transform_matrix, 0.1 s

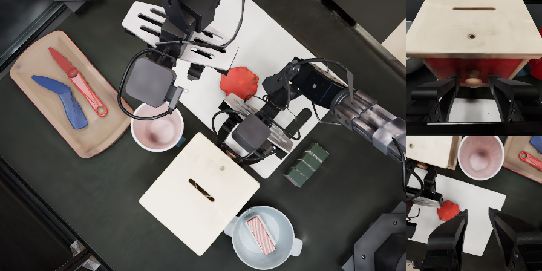R 51 -89 207, 23 9 -97, 35 -94 0, 28. L 84 64 50, 82 4 -58, 6 -100 0, 41. Camera 131 37 741, -6 -6 -100, -69 72 0
right matrix: 0.908 0.350 0.231 0.051 0.338 -0.937 0.089 -0.089 0.248 -0.003 -0.969 0.207; gripper: 0.028
left matrix: 0.576 0.055 0.816 0.084 0.033 -0.998 0.044 0.064 0.817 0.002 -0.577 0.050; gripper: 0.041

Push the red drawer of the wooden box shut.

right gripper: 0.029
left matrix: 0.573 0.055 0.818 0.073 0.031 -0.999 0.045 0.065 0.819 -0.001 -0.574 0.063; gripper: 0.042
